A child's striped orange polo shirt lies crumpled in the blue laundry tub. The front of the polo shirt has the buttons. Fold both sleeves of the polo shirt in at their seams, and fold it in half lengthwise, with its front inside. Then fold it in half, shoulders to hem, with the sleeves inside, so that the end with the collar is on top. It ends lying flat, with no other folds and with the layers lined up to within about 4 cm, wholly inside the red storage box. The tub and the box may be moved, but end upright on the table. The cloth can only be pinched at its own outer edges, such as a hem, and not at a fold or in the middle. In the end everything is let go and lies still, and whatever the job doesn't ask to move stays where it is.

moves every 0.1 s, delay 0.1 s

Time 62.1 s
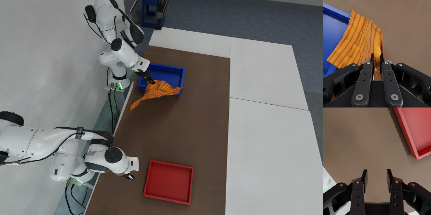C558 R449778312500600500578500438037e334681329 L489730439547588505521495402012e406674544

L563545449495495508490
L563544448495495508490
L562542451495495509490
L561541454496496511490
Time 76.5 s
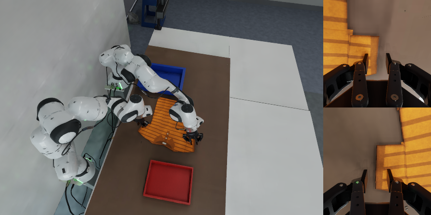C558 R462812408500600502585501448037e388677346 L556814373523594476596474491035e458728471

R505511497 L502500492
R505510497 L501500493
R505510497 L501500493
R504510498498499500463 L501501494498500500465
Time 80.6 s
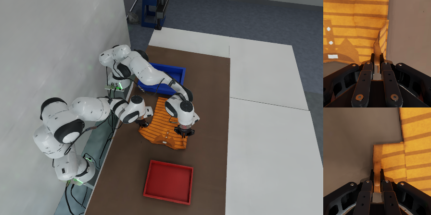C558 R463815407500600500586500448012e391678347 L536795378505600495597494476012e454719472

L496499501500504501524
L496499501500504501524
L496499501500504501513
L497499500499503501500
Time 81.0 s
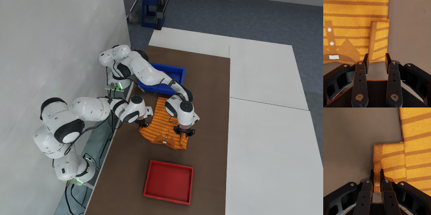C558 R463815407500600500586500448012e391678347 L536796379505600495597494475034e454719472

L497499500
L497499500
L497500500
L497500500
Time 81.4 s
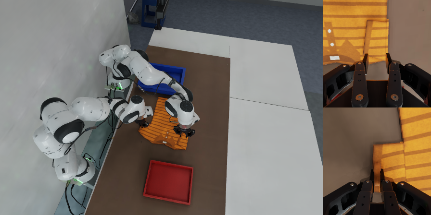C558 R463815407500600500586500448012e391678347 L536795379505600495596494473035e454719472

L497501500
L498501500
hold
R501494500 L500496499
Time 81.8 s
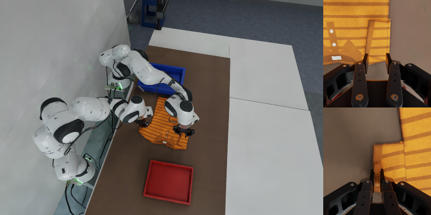C558 R463815407500600500586500448012e390678347 L535795379504600495596495473035e453718472

R502488500 L501492498
R505475498500498500490 L502484498498499499500
R508463498500497500490 L504477498497499498500
R514457497501495501490 L514477495495497496500
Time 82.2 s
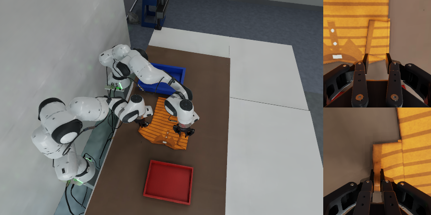C558 R463812406500600499586499449012e388677346 L535793379505600494596494473035e453717473

R518456496502495501490 L523480493492495494500
R523463495502495501490 L538490487488492491500
R525471494502495501490 L548499484485489489500
R528479493502495502490 L549504482485488490500
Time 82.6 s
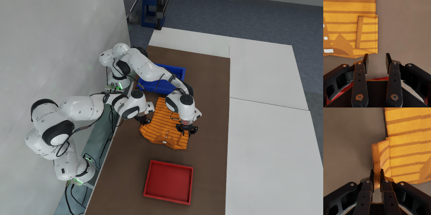C558 R468799404502600498588498453012e382675344 L542786376512598486596485476035e453715475

R531484492502494502490 L547505482485488491500
R536492491502494502490 L537503483488491493500
R541498490502494502490 L528501485490493494500
R538505493502495503490 L517500487494495496500
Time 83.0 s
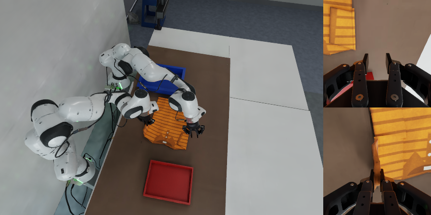C558 R475793400502600499591497458012e383675342 L554785373522594475596474487035e455716475

R534510496501495503490 L511499489496496497500
R526513501501497503490 L507500491497497498500
R519512504501498503490 L506501492497497499500
R514510505501498503523 L506502493498497499500
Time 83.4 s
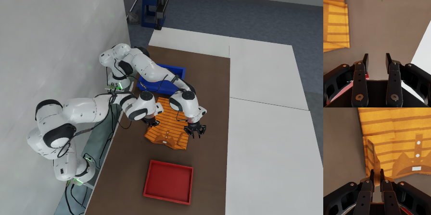C558 R481792397502600499592498461012e386676342 L556785372525593472595472490035e456716475

R512508505501498502523 L505502493498497499500
R511507504501499502523 L505502493498497499500
R511507504501499502514 L505503494
R510507503 L505503495
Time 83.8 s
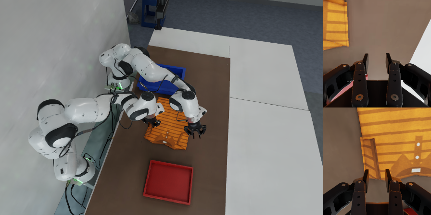C558 R482793397501600500593499462033e388677343 L556784372525592471595472492035e456716475

R508506503 L504503495
R504504502 L503501496
R501501502 L503499497
R498498501 L502499498
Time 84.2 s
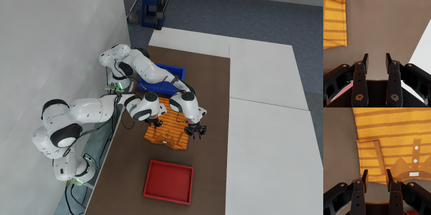C558 R485795398500600500593500463034e391678344 L557785371526592471595471493035e456718474

R497497500
R497497500
R496497500
R497489499500500499509 L497493505
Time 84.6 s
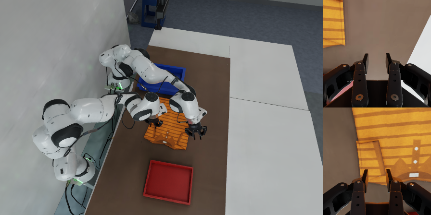C558 R485795398499600500593501463034e392678344 L557785370527592471595470493035e456719474

R497481498500501499509 L495485507
R499472485500505499509 L491478512502501502500
R502465473500509499500 L486472518503501503500
R506473448500517499500 L484479522505502504500
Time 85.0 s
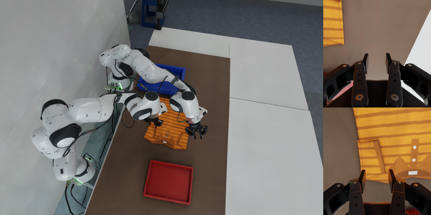C558 R486791397499600501592501461043e390677343 L558783370527592470595470493035e456718474

R510484430500524499500 L483489525506503505500
R511496417499529499500 L484502527508504505500
R509505412499531500500 L485511527509505506500
R507508413499532500500 L486514528509505506500
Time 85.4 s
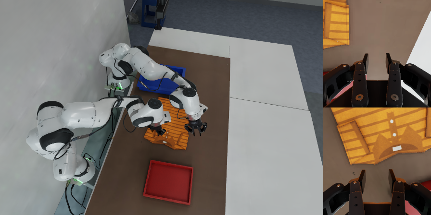C558 R491786377499600501582501442043e386676339 L556779374524594474596473492035e455715476

R507508416500532499500 L487513527509506506500
R508507417500532498500 L489512527509506505500
R509506418500532497500 L489512527508506505500
R511506419499532497500 L490513526508506505500
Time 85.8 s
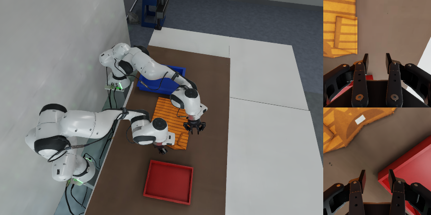C558 R494788350497600500560502420043e386676335 L554784379518596480597479487035e456715476

R512507419499532497500 L490514526509506505500
R515508419499532497500 L490514526509506505500
R518510419499532498500 L491514525509506505500
R522512418499532498500 L492515525509506505500
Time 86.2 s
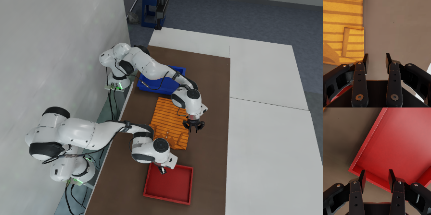C558 R496788327498600501536501407043e387676331 L552787384513598484597484483035e456715477

R526514418499532498500 L493515525509506505500
R527515420499531499500 L494515524508506505500
R527515423499530499500 L495513523508506504500
R524513439499525499500 L497510519507506503500
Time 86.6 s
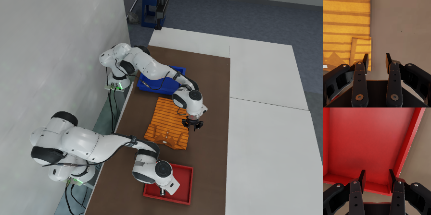C558 R500790298499600501501501400043e393678327 L550792390506599491597492479035e457716477

R521511454499519500500 L497507515506505502500
R516508475499512500500 L498504512505504501500
R511506489499507500500 L499501509504504501500
R507504497499505500500 L500500508504504500500
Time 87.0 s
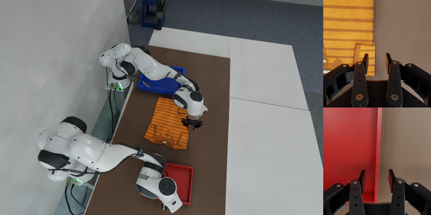C558 R503792284500600501485501401043e400680323 L549794392504600493597495478035e458716477

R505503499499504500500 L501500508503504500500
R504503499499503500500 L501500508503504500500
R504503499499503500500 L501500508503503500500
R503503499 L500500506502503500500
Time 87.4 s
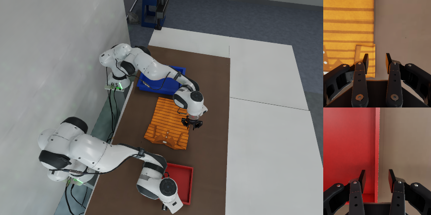C558 R504792284500600501483501402043e400681323 L549794393504600495597495476035e458717477

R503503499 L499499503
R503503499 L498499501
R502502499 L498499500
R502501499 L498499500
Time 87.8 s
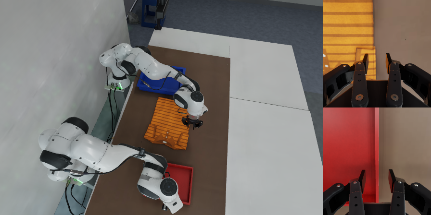C558 R505793284500600501481501402043e401681323 L549794394504600496596496474035e459717478

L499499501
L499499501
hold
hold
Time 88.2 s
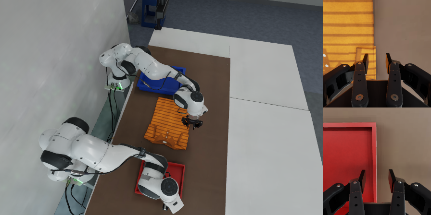C558 R505793284500600501481501402043e402681323 L549794394503600496596496474035e459717478

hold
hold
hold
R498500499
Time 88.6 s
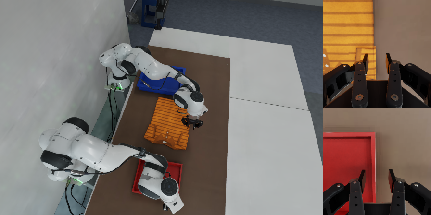C558 R506793284500600501481501402043e402681323 L549794394504600496596496474035e459717478

R498500499
R490500501 L499500503501500501505
R483500504 L499502505501500501505
R469501509 L500507507502500502505
R456501514 L500510509503500502500
R452498516 L501512509503500502500
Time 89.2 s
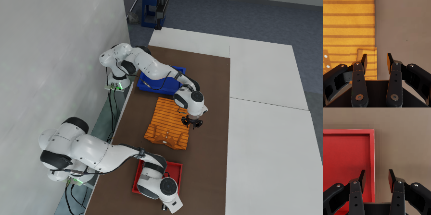C558 R503795284499600500481500402043e400681323 L549795395502600497597497474040e459717478

R453502517 L501520508502501502500
R456507516 L502528506
R468517512 L502537503
R478523509 L503539499
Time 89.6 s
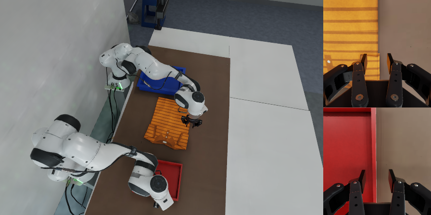C558 R493797287500600500481500402043e393678324 L548798399500600500596500474040e459717478

R486519506 L504533496
R491517504 L504529495
R495515502 L505525495
R497515502 L505522495
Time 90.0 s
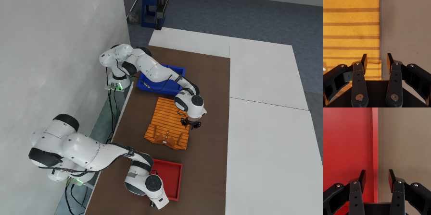C558 R489803289500600500481500402043e392678325 L548806399499600501596501473040e460719477

R497516502 L505521495
R498515502 L504520494
R498514502 L504519494
R498512502 L504518494
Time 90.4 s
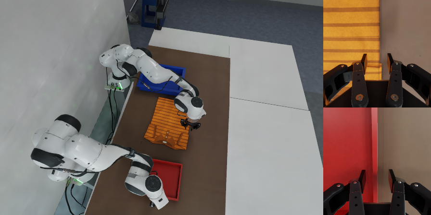C558 R489807289500600499481499402043e394678324 L548810399499600501596501473040e460720477

R498511502 L505517494
R498510503 L505517495
R498507503 L505514495
R498505503 L505512495
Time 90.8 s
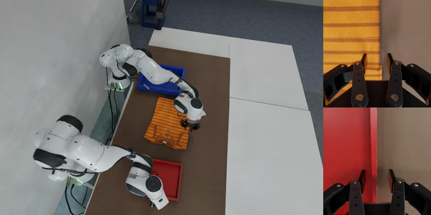C558 R489810288500600499481499402043e396679324 L548812399499600501596501473040e460721477

R498503503 L505510494
R498503503 L505509494
R498503503 L503508495
R498502503 L502506496
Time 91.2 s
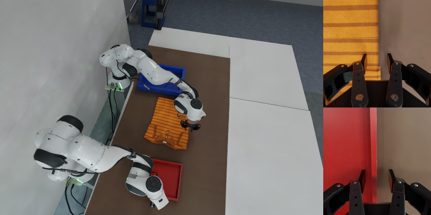C558 R489810288500600499481499402043e396679324 L549814399500600500596500473040e461721476

R498501503502500500460 L501503497500499501460
R499500503501500500460 L500500497500499501460
R500500502501499500460 L500498497499499501462
R500499502501499500472 L500497497500499501477
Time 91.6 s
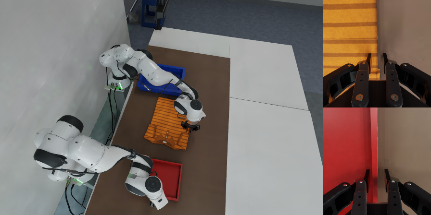C558 R488811289500600500481500402020e396679324 L549816399501600500596500473018e461722476

R500499501501499500486 L500498499500500501489
R499499500500500500490 L499499500500500501489
R499499500500500500490 L499500500500500501489
R499499500500500500490
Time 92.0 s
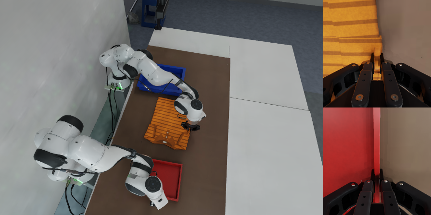C558 R488811289500600500481500402009e396679324 L549815398500600499596500473012e461723476

hold
hold
hold
hold
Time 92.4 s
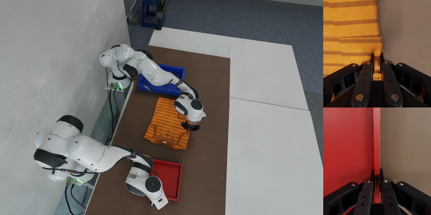C558 R488811289500600500481500402009e396679324 L549815398500600500596500473012e461723476

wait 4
R499497500 L498492501
R499495500 L496485502
R501489500500497500490 L491465503
R502484500500495500490 L486447505
R507480501500486500490 L477432509
R511477503500479500490 L470424512
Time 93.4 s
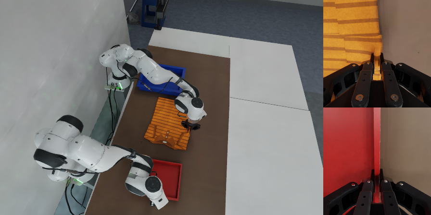C558 R488811289500600500483500402009e396679324 L549810397500600499596500473012e461721476

R516478505500472500490 L460427517
R520481508500468501490 L453432523503499499490
R522484512500466501490 L446441528504498499490
R524487513500465501490 L442446532504497498490
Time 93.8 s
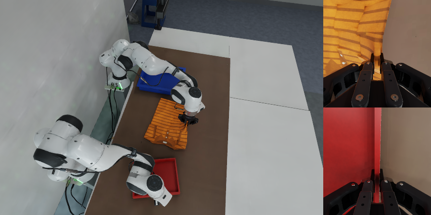C558 R491807290501600500513500401009e396679324 L540786397498600496596501471012e454707481

R525490515500465501490 L436456536504497498490
R525493516500465501490 L432464539504498497490
R524495518500466502490 L428481541503498494490
R523495520500466502490 L427495541501498491490
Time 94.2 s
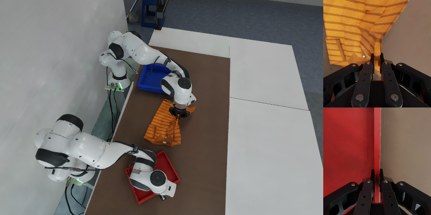C558 R495806295501600500545500411009e397679325 L526772400498600497596501472012e444694488

R521495523500465502490 L427515539499498487490
R520494525500465502490 L427529539498499484490
R517494527499465502490 L434540536497499484490
R514494529499465502490 L442546533496500485490
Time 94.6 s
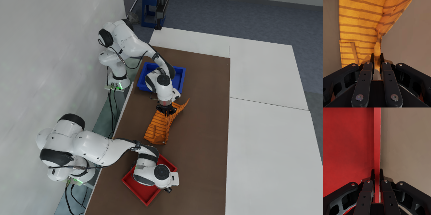C558 R500806303501600501578499437009e399680326 L506774407509600498596490474012e430681502

R511494530499466502490 L460539527496500487490
R509495529499466502490 L475531521497500490490
R506497524498471502490 L486516515497500493490
R504498520498475502490 L491505511498501495490
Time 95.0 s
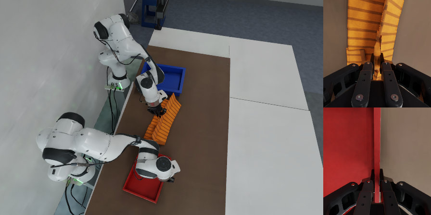C558 R502806312501600502594499465009e400680328 L496786412519598496595481474012e425678509

R503501511498484502490 L493498508498501495490
R502504504498490502490 L494496508498501496490
R502506499498495501490 L493495508498500496490
R503508497498498501490 L493496508499500496490
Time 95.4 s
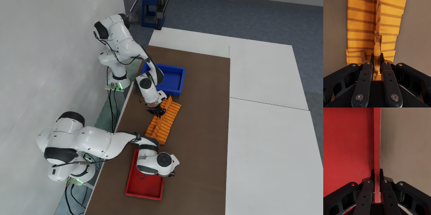C558 R502807317501600502599500485009e400680328 L495788413520598495594479474012e425678509

R505507497 L492497509
R506506497 L491500508
R506504497 L494502505
R506503497 L498503503
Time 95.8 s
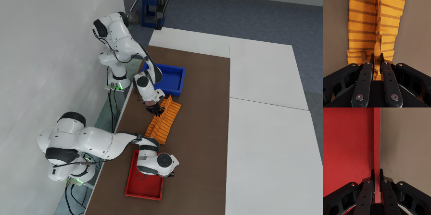C558 R501809318499600502599501486009e401681328 L494786414523597494594476474012e423676513

R506503497 L501503500
R506503497 L502502498
R506503497498499500534 L503501497500500500540
R506503497498499500534 L503501497500500500540
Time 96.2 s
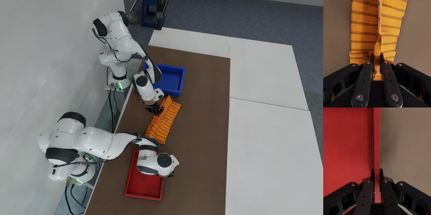C558 R501809318499600502599501486009e401681328 L493787415523597494594476474012e423676514

R506502497498500500534 L503501497500500500540
R505501498498500500524 L503501498500500500530
R503501498499501500512 L503501498500500500518
R502501499 L503501498500500500506
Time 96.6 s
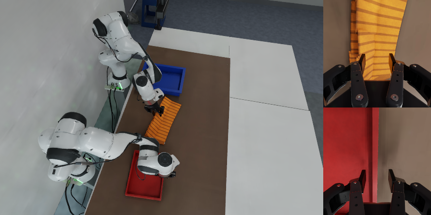C558 R503810317500600500599500488043e402681328 L493787415524597493593476474050e423676514

L503501498
L503501498
L502501498
L502502498
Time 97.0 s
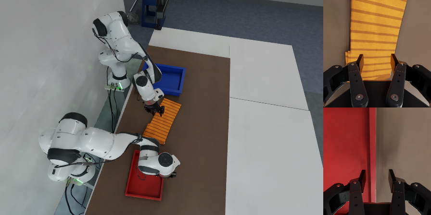C558 R503810317500600500599500487043e403681328 L493787415524597493593475474053e423676514

L502502499
L502502499
hold
hold
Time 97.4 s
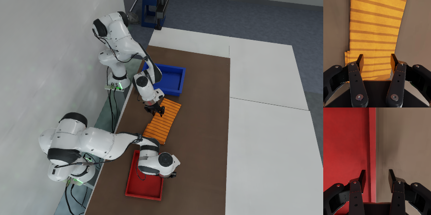C558 R503810317500600500599500487043e403681328 L493787415524597493593475474053e423676513

hold
R499490500 L496495501500500502500
R499481500 L492491503501500503500
R491467500500506500500 L489483516502500506500
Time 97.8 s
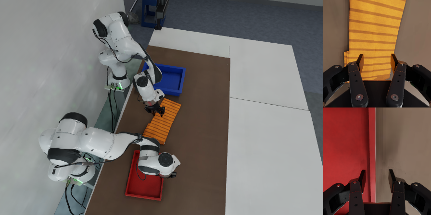C558 R503810317500600500599500487043e403681328 L494787414524597493593475474053e423676513

R480455501500512501500 L485477529503500509500
R461456501500524501500 L490473553502501511500
R446462501500534501500 L496470573501501510500
R432473502500541501500 L501471589500501510500
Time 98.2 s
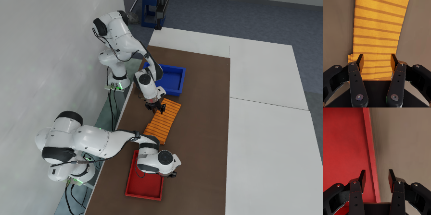C558 R503802317500600500597500475043e398679329 L494784418520598497595480474053e423676515

R423483502500545501500 L499475598500501510500
R420487502501547501500 L496478600499501510500
R420488501501547500500 L494480598499501510500
R421487502501548499500 L493481594498501510500
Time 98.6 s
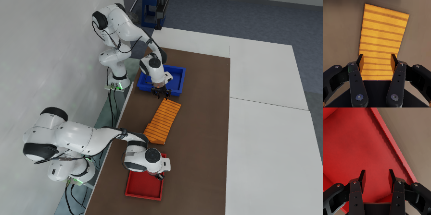C558 R485796316499600500571500430043e381675331 L503776448513599500596488474053e418674531

R422487503501548499500 L494482591498501510500
R424487505501547499500 L494483587498502509500
R427487506501545499500 L495484583498502508500
R439489507502536499500 L492487565498502506500
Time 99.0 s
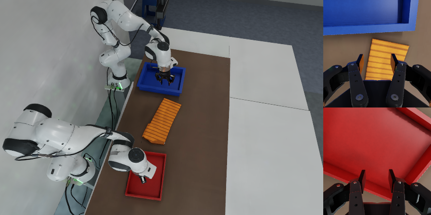C558 R467794315499600498529499404043e363674335 L508771475505600501597495475053e412674544

R451491508502528498500 L490490549499502505500
R467494509503517498500 L486495528499503503500
R478497510504509498500 L484498513500503502500
R486498510504504499500 L483500506500503502500
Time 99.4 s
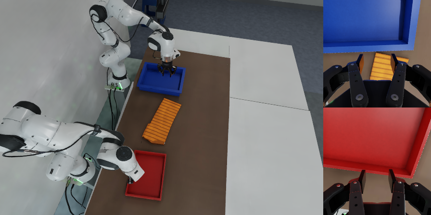C558 R455791315499600497502497400043e350675339 L510768489501600500597498476053e408675549

R489499510504502499500 L483501505500503502500
R490499510504502499500 L483500504500503502500
R490499510504501499500 L484500504500503501500
R491498507503501499500 L486499503
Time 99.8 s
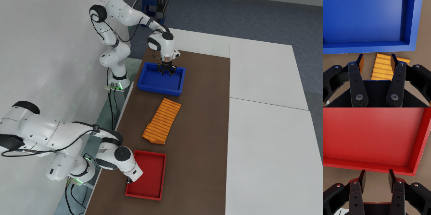C558 R454792316500600498499498400043e348676340 L509768490500600500597500476053e407675550

R493497505 L489498502
R496497503 L492497501
R498498501 L496498500
hold
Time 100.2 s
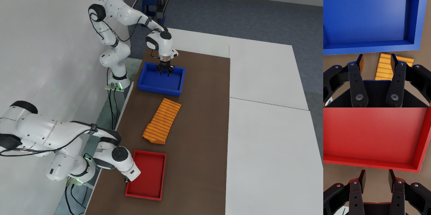C558 R452791317501600500498500400043e345677341 L506768491500600499596500474053e405676552

L502501499
L503501499
L503501499
L503501499
